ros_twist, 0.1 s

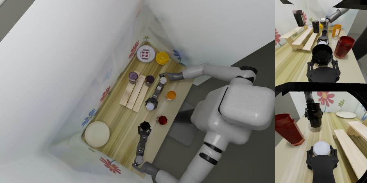R 349 104 21, -5 93 -38, 100 6 0, 72. L 310 272 86, 28 -90 -35, -96 -29 0, 70. Camera 386 260 1259, 10 -17 -98, -87 -50 0

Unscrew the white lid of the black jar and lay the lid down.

right_twist: {linear: {x: 0.001, y: 0.002, z: -0.014}, angular: {x: 0.00, y: 0.00, z: 0.00}}
right_gripper: {position: 0.031}
left_twist: {linear: {x: 0.000, y: 0.000, z: 0.000}, angular: {x: 0.01, y: 0.02, z: -0.02}}
left_gripper: {position: 0.030}
